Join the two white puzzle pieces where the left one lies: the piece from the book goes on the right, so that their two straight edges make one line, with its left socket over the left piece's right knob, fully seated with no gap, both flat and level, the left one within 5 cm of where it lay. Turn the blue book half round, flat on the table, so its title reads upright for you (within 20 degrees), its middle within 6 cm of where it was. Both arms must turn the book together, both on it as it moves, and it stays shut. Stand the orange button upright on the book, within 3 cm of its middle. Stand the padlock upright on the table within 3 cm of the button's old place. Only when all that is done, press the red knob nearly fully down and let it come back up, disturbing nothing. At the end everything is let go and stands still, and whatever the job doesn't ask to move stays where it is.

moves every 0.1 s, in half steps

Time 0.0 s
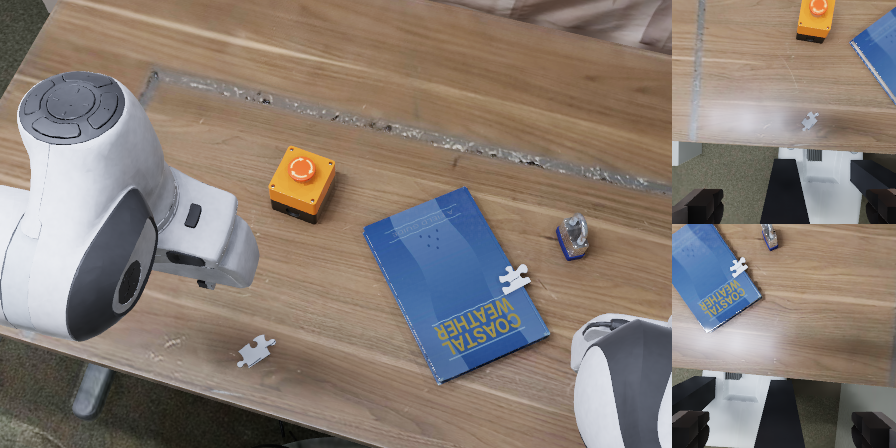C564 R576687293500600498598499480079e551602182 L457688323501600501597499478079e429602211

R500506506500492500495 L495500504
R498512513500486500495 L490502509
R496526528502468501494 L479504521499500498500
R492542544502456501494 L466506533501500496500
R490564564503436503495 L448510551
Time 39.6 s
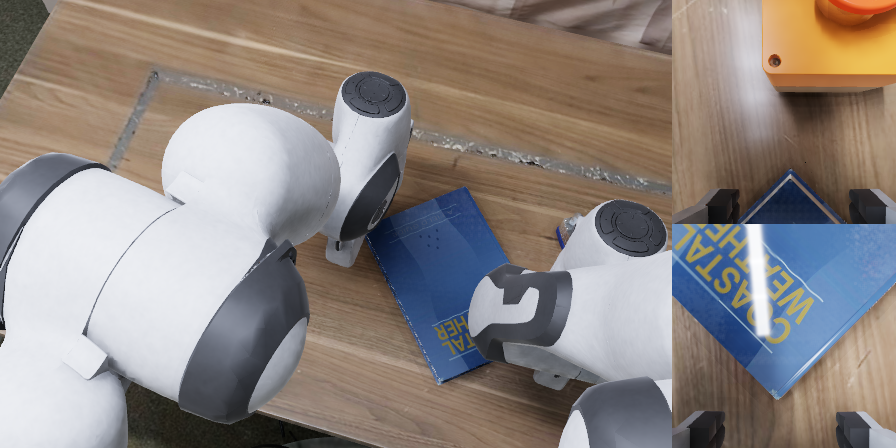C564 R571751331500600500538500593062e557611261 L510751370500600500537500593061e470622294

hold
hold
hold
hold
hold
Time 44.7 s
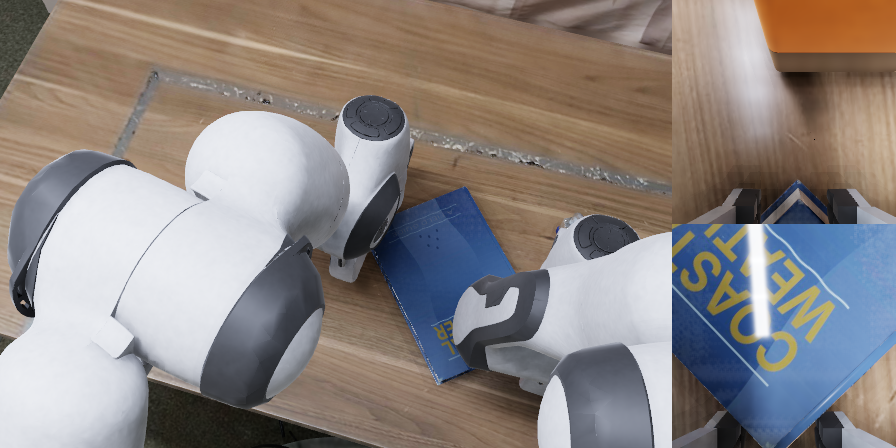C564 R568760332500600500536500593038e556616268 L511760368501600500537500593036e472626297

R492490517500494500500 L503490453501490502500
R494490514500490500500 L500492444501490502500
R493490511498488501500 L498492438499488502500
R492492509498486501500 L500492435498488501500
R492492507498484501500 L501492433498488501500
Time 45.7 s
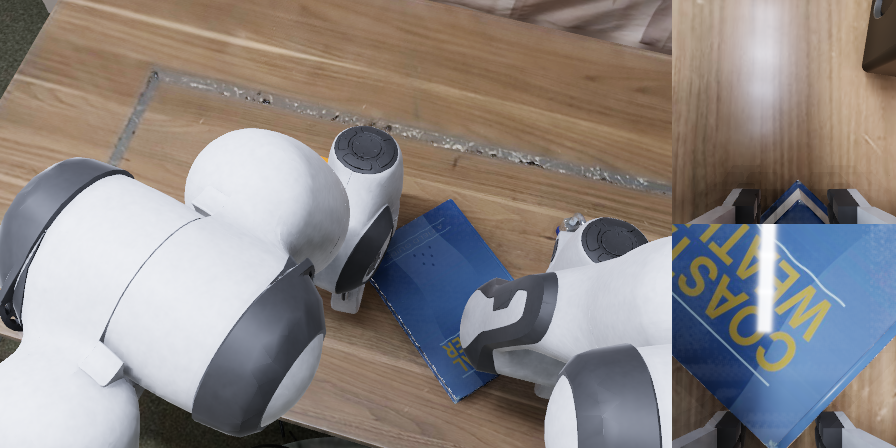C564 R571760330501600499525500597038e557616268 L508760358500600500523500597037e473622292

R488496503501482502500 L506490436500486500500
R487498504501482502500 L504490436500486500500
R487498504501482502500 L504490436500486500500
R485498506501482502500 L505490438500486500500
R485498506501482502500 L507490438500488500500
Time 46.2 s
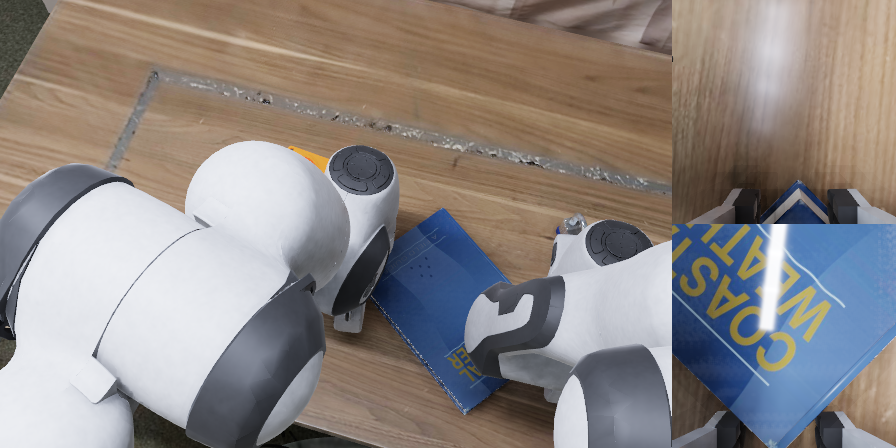C564 R572759329501600499516501599038e558615267 L507760352501600500514500599037e473620289

R485500506501482502500 L507490438500488500500
R485500506501482502500 L507490438501486502500
R485502506501480502500 L508490437501486502500
R485502506502480501500 L508490437500486500500
R484502509502480501500 L511490438500486500500
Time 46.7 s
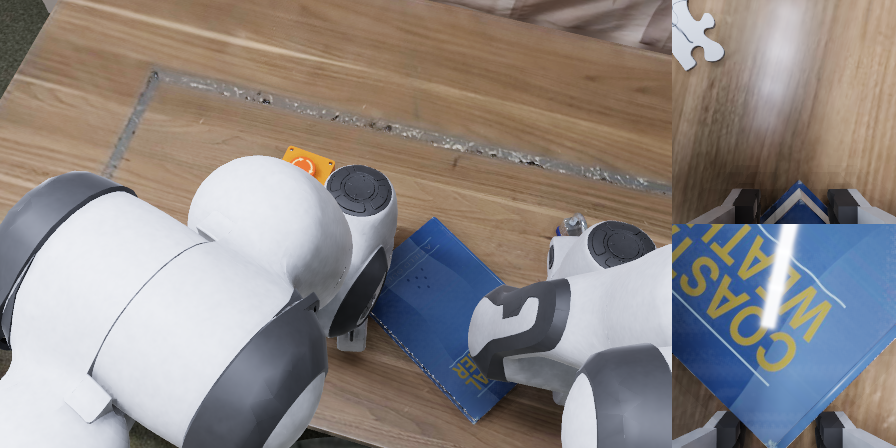C564 R572759329501600499507501600038e559615267 L506760345500600500505500600037e473618286

R484502509502480501500 L511490438500486500500
R482504510501480502500 L511490438500484500500
R483504511501480502500 L511488440500484500500
R481506514501480502500 L511490438500484500500
R481506514501478504500 L511488440502484499500
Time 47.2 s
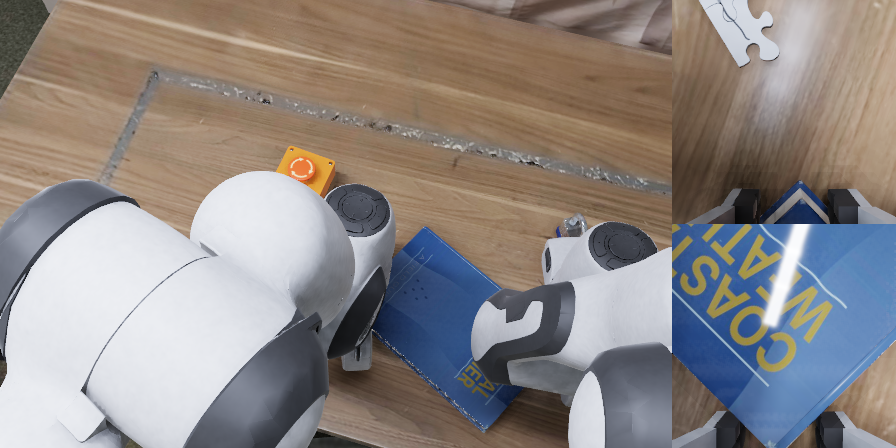C564 R573760329501600499498501600039e560615267 L505760339500600499495501600037e474616284

R480506516501478504500 L514488442502484499500
R481508520501478502500 L514490442502484499500
R482508522502476501500 L516490441500482500500
R480508525502476501500 L516488443502482499500
R479510529501476502500 L516488443502480499500
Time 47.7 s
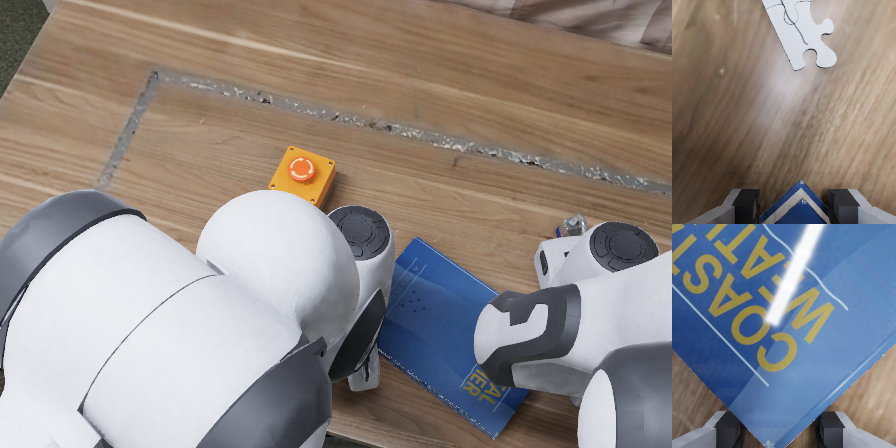C564 R573760329501600499486501599039e562615267 L505760333499600499483500599037e475615280

R479510533501474502500 L519488444501480498500
R476512538501474502500 L520488446501480498500
R475514541501472502500 L520488448501480498500
R473516543499472502500 L522486448502478499500
R474516545499470502500 L524486449502476499500
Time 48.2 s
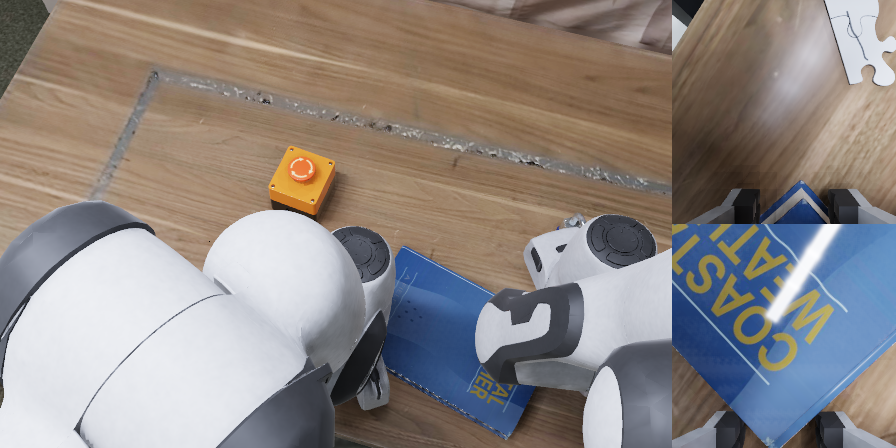C564 R572759332502600501471500596039e562616267 L505760327499600499469501595037e475613277

R472518548497470503500 L526488448502474499500
R471518550497468503500 L529486452503474497500
R467518550497468503500 L530486454503474497500
R465520550495468504500 L531486455503474497500
R464520546495470504500 L531486457503476497500
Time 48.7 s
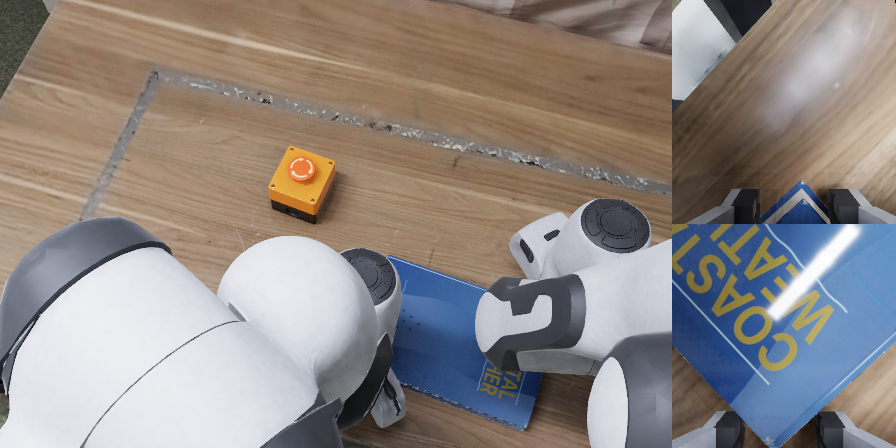C564 R571759338502600502455499589039e564617269 L506760320499600499453501588038e477613274

R464520542495474504500 L533486463503478497500
R465520537495478504500 L532486468503482497500
R464520534495478504500 L533488469503484497500
R464518532495478504500 L533490471503484497500
R464516532495478504500 L534492473503484497500
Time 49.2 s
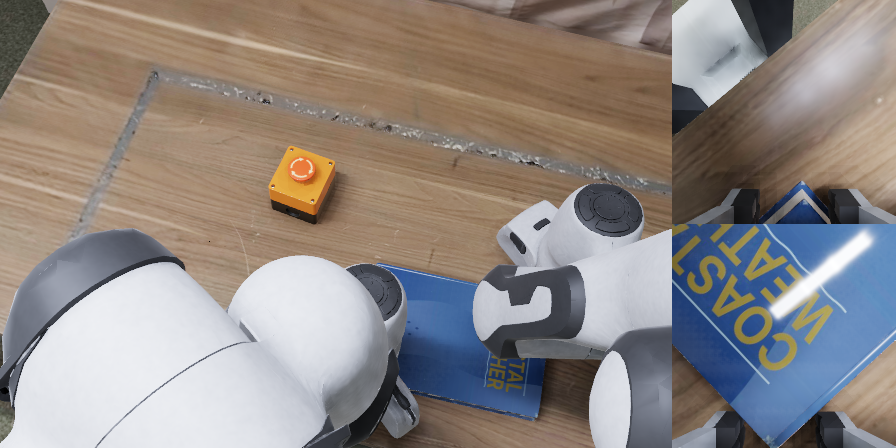C564 R570759342502600502444499583039e564619270 L507760316499600499442500582038e478612271

R466516527495484504500 L532492476503488497500
R468516520495488504500 L530490483503492497500
R469516515494492502500 L527490486
R472516510492494502500 L526490490
R472518510492496502500 L526490490
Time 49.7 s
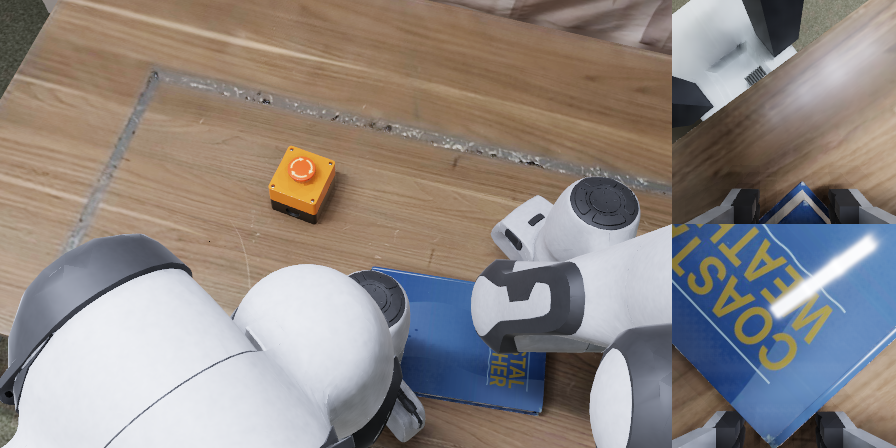C564 R569758344501600502440499580039e565619271 L508760315499600499438500579038e479612270

R472516510495496504500 L527490492
R472516510495496504500 L527490492
R472516510495496504500 L527490492
R472516510495496504500 L527490492
R476516509495498504525 L523490493503502497524
R478516509495498504525 L519490494503502497524
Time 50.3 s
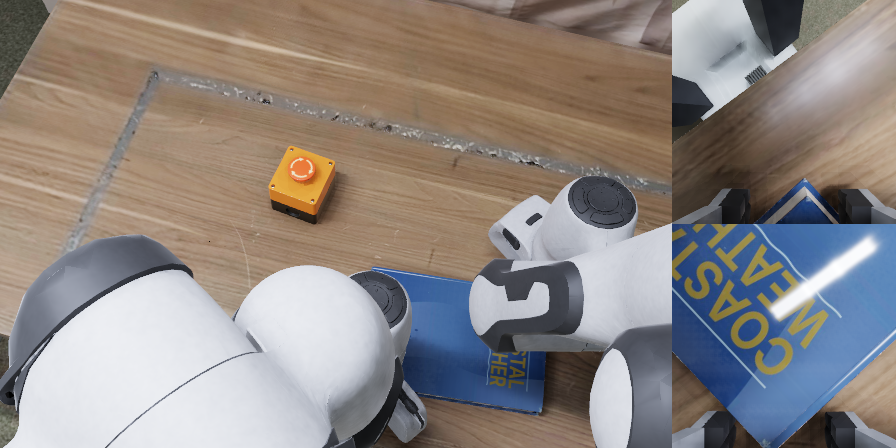C564 R568758344501600502439499579057e565619271 L509760314499600499439500579055e479612270

R490514509494500502514 L507492496504504499514
R511512507494504502500 L489496499
R519502507494506502500 L480488502502504499500
R523492508496508501500 L470482503502506499500
R522476504496514501500 L469464509502514499500
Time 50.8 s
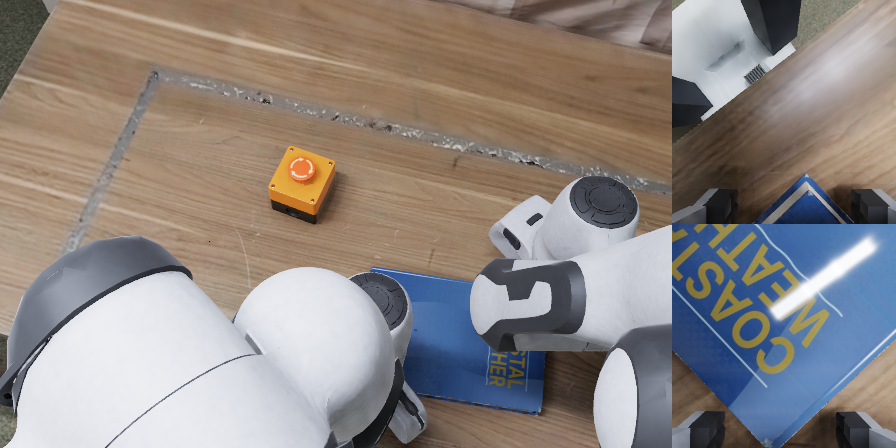C564 R569758344501600502440499580061e565619270 L508760315500600500440500580062e478612270

R516458499494518502500 L470448513502520499500
R507452481494534502509 L481442527500536500507
R499450463494548502509 L489444534498550501507
R493464433496568501506 L498458551496570501506
R486476412496582501500 L503474568496586501500
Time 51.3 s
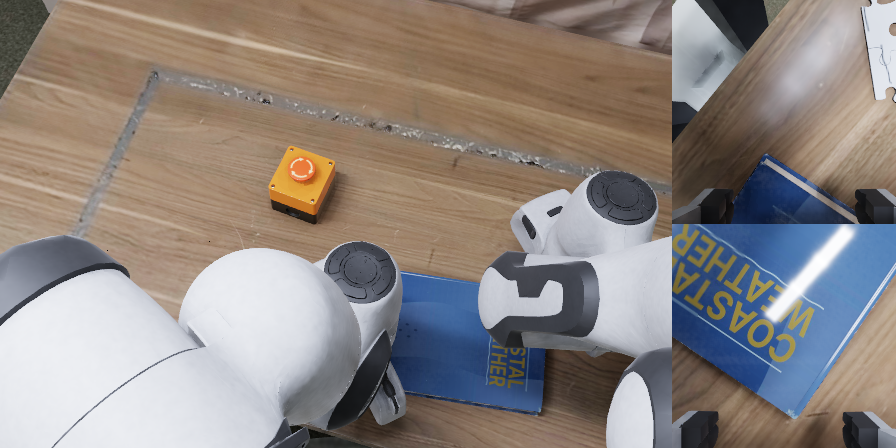C564 R570752340500600501464499593069e565614265 L507752322501600501464499593067e472608269

R483486401496592501500 L507486586497596503500
R482492399498598501500 L509496593497600503500
R482494399499600498500 L512504597497602505500
R485494400501602498500 L514510598497604505500
R484494403501600498500 L516516597497602505500
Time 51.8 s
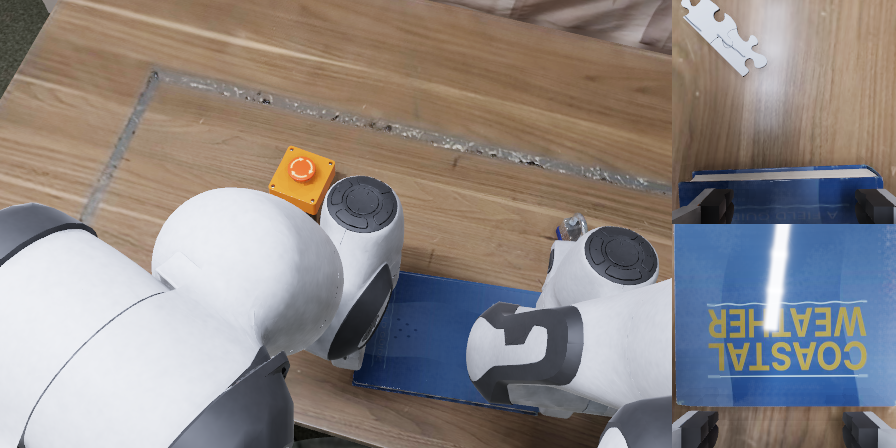C564 R567751321500600499525501597069e560608257 L508749339502600501526498596067e469610277

R484494405502600499500 L518518597497600505500
R486500419502588499500 L517526585497588505500
R488506431502576499500 L514534575497574505500
R493520454502554499500 L512546553497554505500
R494532473502538499500 L506556536497538505500
